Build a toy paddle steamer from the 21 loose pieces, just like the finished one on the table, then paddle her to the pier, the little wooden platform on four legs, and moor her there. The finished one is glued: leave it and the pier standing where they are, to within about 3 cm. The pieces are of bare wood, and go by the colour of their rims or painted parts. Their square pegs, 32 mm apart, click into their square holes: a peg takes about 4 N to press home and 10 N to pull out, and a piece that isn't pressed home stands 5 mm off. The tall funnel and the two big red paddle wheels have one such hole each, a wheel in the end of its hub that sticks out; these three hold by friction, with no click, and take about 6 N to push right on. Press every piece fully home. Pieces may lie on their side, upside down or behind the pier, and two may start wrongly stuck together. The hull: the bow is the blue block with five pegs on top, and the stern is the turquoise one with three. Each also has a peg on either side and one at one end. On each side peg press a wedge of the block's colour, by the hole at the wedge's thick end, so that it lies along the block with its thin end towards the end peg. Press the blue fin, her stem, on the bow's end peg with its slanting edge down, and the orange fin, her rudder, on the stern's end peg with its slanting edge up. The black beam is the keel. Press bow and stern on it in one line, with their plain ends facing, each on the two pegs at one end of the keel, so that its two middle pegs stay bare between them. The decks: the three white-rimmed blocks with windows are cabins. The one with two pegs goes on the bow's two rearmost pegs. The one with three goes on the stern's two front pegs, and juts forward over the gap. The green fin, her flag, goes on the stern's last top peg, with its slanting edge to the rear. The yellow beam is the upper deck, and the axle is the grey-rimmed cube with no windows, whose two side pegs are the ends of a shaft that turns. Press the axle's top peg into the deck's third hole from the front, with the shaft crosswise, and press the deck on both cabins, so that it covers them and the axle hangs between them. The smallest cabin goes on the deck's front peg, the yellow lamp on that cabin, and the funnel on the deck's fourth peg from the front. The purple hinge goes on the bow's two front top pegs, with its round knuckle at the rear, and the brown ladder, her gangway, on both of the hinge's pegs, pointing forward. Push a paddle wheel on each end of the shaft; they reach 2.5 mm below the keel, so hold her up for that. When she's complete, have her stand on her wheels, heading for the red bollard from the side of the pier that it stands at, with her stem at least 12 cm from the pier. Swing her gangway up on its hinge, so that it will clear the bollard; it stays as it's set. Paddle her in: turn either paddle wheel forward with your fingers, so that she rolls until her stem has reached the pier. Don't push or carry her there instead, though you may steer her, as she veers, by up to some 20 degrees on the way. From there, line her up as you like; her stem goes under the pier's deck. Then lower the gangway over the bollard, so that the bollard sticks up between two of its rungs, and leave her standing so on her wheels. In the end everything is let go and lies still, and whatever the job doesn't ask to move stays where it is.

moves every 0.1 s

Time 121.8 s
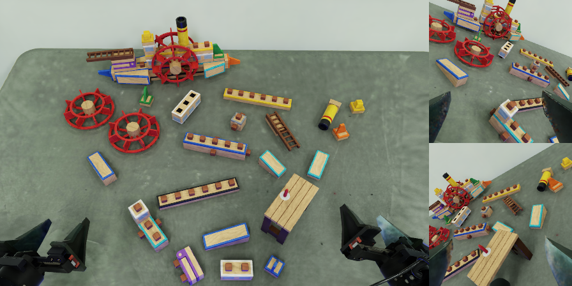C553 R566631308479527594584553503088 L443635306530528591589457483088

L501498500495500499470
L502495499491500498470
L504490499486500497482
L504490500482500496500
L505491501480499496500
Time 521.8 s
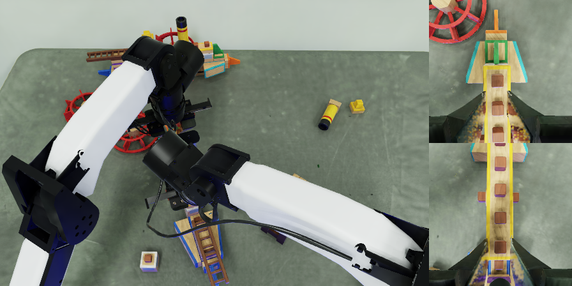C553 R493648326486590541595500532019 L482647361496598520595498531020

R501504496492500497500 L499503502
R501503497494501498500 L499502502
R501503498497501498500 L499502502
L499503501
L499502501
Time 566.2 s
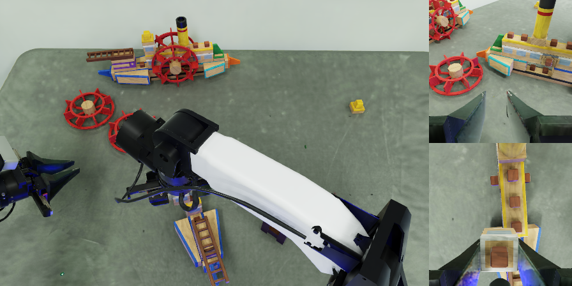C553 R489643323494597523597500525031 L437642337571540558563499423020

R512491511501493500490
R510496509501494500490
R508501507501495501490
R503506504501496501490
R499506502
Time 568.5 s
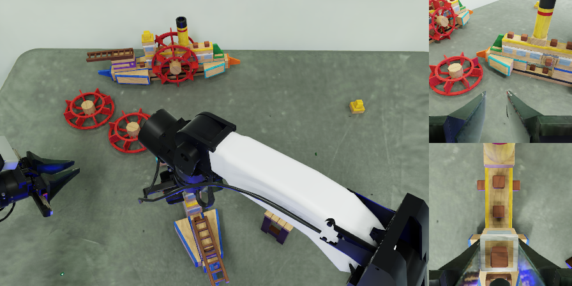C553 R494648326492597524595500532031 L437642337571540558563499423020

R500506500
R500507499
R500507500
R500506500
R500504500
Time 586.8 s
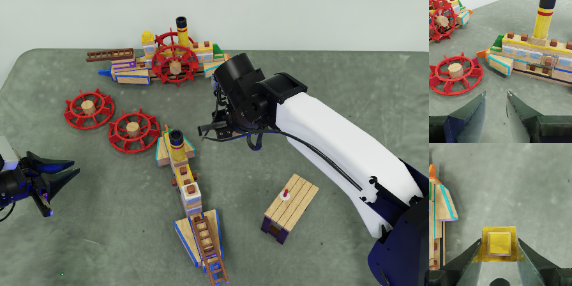C553 R514642359487587547596500527031 L437642337571540558563499423019

R481492473502500499490
R481492473
R481491474502500499490
R483492472502500499490
R484493471502500499490
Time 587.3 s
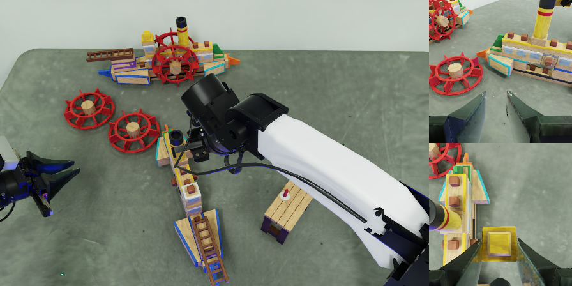C553 R503637345485586549596500530031 L437642337571540558563499423019

R486493471502500499490
R487494473502500499490
R490495475502500500490
R492496477502500500490
R494497481503500500490
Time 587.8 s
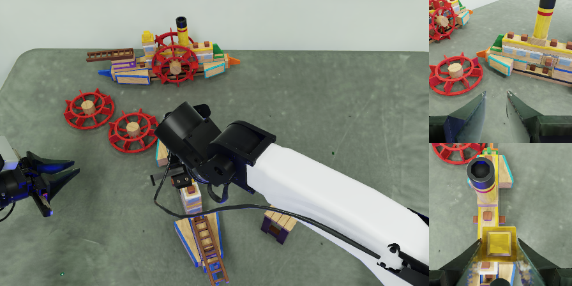C553 R495635331482585550595501532031 L437642337571540558563499423019

R494497484503500500490
R496500487
R497501489
R499501494
R501504499
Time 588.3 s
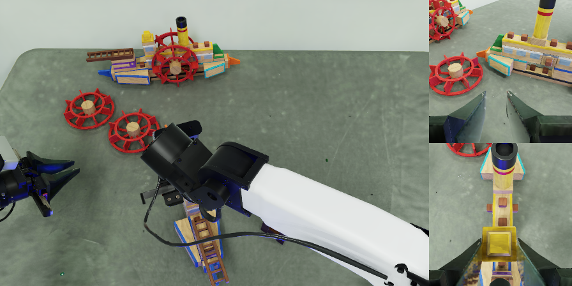C553 R492636325481584550594501533031 L437642337571540558563499423019

R503507502502501499490
R503506502
R502504502
R503504503
R503505502
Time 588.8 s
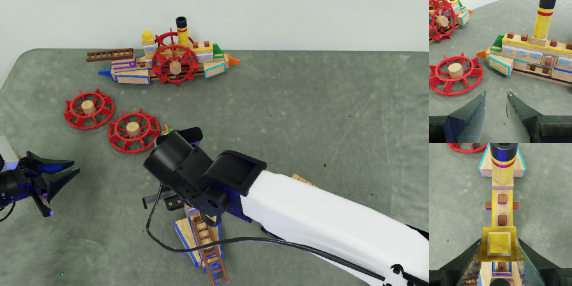C553 R493640325481584551594501533031 L437642337571540558563499423019

R503505502
R503504503
R502502503
R503500503
R503499503
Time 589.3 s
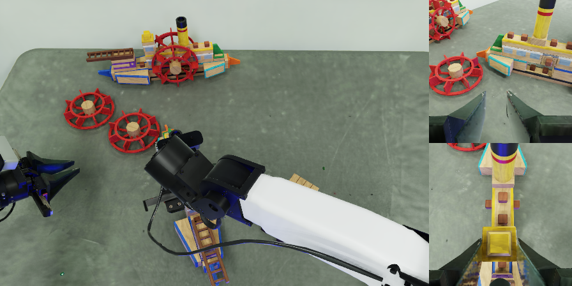C553 R493641325481584551594502533031 L437642337571540558563499423019

R503499502
R503499502
R503499503
R502499502
R502499501
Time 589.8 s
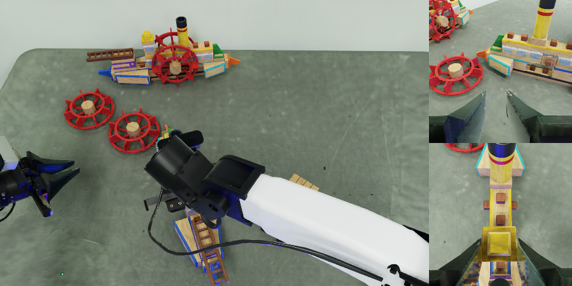C553 R493641325482584552595500533031 L437642337571540558563499423019

hold
hold
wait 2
R501503500502500501490
R501505499
R499506500
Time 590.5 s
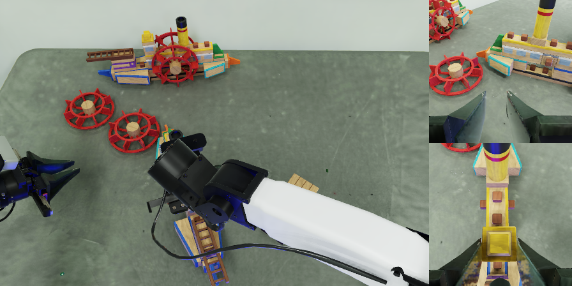C553 R494642325482583553595500532031 L437642337571540558563499423019

R498505500
R498505500
R498506500
R499506499
R499506499
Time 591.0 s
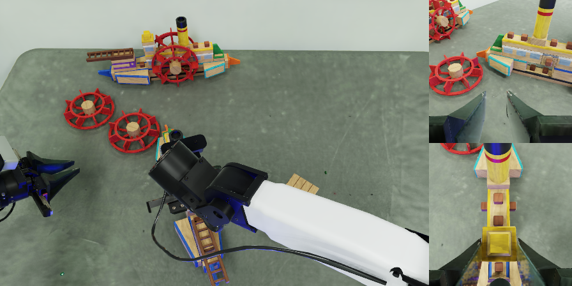C553 R494643326481582554595501532031 L437642337571540558563499423019

R499506499
R499506499
R499506499
R500506499
R500504499
hold
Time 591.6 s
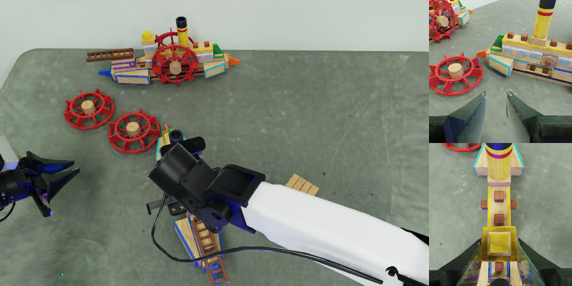C553 R494644325481582554595501532031 L437642337571540558563499423019

hold
R501508498500499498490
R503515496500499496490
R504515495499500497490
R505514494497501498490
R505515494495500497490
